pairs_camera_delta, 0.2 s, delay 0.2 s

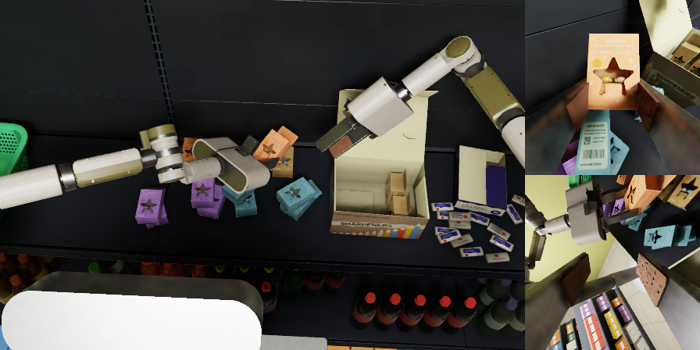R 137 -57 1038, -74 57 34, 51 16 85, 56. L 6 -42 1167, 56 -14 82, 72 56 -40, 45. Camera 1083, 0 -56 -83

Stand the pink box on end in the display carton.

R: position x=+1 y=-1 z=+2 rotation rx=+0.0 ry=+0.2 rz=+0.4 grip=-1 | L: position x=+40 y=+42 z=-91 rotation rx=+14.2 ry=+17.7 rz=+12.8 grip=-2
